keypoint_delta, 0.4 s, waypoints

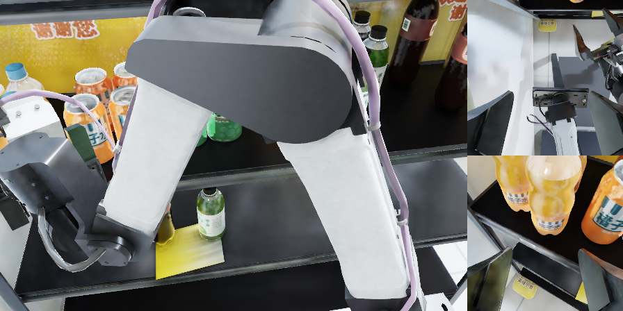R -271 417 395, -59 20 78, 79 0 61, 77. L -359 175 300, -9 89 45, 98 0 18, 87. Camera 486, 0 69 73, 100 0 0

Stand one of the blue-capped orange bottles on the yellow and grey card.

R454524566507501509503501500 L500500500
